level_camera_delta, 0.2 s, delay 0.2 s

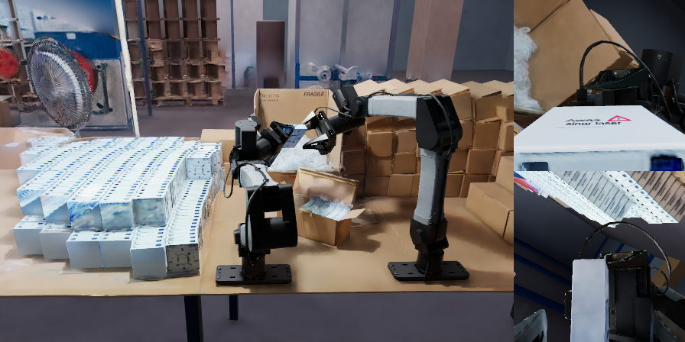R 137 358 1193, -94 29 -19, 32 55 -77, 67. L 78 349 1153, 65 -9 76, 39 -81 -43, 86. Camera 664, 0 37 93, 100 0 0

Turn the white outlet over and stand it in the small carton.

R494498502501497504501 L500498499501500501459
